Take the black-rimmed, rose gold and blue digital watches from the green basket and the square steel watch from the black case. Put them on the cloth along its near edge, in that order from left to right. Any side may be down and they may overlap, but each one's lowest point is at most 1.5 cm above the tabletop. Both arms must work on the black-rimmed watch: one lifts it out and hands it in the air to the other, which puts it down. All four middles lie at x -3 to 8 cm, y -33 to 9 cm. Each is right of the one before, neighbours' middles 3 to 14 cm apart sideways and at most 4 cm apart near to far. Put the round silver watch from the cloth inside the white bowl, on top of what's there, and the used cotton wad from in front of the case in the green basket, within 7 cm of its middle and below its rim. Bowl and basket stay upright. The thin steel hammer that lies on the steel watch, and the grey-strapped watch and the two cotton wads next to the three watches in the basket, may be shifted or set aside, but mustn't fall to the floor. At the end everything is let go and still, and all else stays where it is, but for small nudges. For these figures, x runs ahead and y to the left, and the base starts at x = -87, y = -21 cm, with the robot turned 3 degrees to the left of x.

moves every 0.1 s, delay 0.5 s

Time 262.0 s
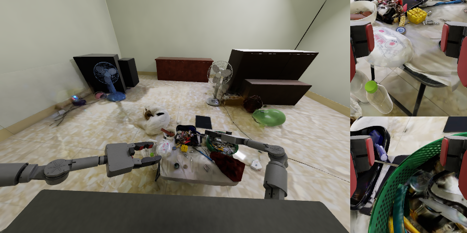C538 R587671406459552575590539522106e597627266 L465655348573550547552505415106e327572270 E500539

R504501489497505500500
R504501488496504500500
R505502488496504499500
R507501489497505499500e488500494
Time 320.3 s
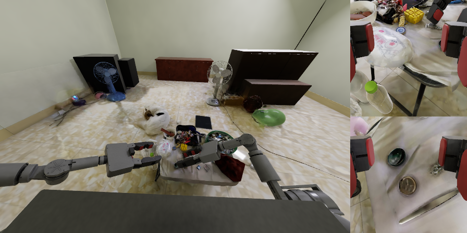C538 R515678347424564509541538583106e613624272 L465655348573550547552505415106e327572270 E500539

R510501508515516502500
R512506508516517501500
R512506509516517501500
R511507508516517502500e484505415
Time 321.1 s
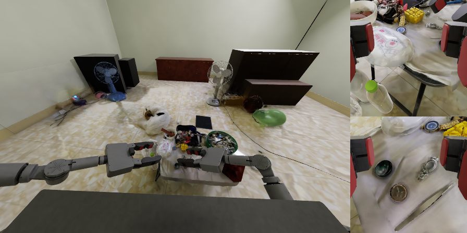C538 R520675350430557543562519576106e615633241 L465655348573550547552505415106e327572270 E500539

R503502502505506501500
R501501502503502500500
R501499502
hold
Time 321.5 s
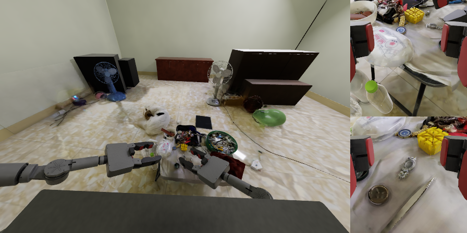C538 R525677354443543570578504562106e608633211 L465655348573550547552505415106e327572270 E500539

hold
hold
hold
R497499500497501501500
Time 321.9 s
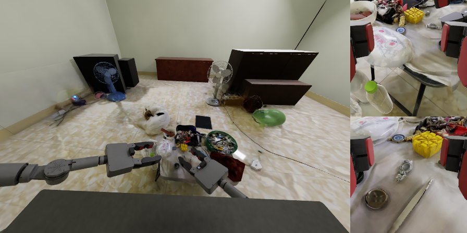C538 R524678354447538576582501557106e607631205 L465655348573550547552505415106e327572270 E500539

R494498500495502502500
R487496498490504503500
R481495498486506503500
R475493498482507504500
R472493497479508506500
R477497496481508505500
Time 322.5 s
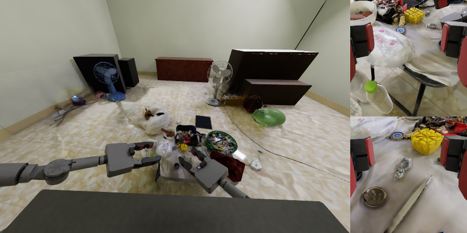C538 R525678354448539576583503556106e602631205 L465655348573550547552505415106e327572270 E500539

R478492499484507504500
R484494499489504503500e485498523
R490495500493503502500e505507519
R496504499
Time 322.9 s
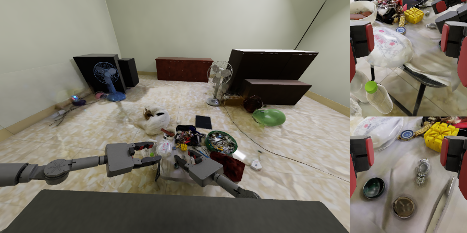C538 R515676353451552570587520546106e578628208 L465655348573550547552505415106e327572270 E500539

R500510501
R500512500e520510502
R500512500e525513503
R500511499
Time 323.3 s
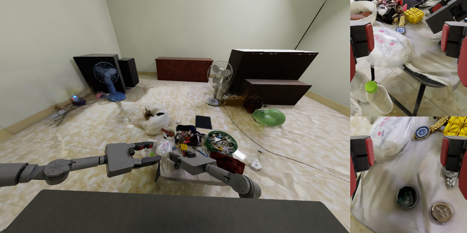C538 R507672353453562562588535532106e562624217 L465655348573550547552505415106e327572270 E500539

R501510500
R500505500e513505502
Re511505503
R501501500500499500500
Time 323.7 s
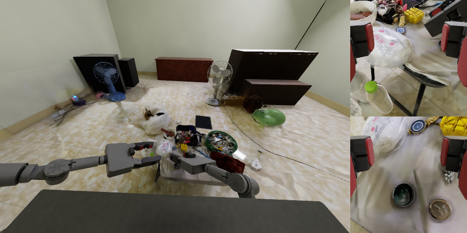C538 R508677353454564562589535530106e567627219 L465655348573550547552505415106e327572270 E500539

R500500499
R501500498500496500500
R501500497500493500500e528511517
R502499496500491500500e533512522
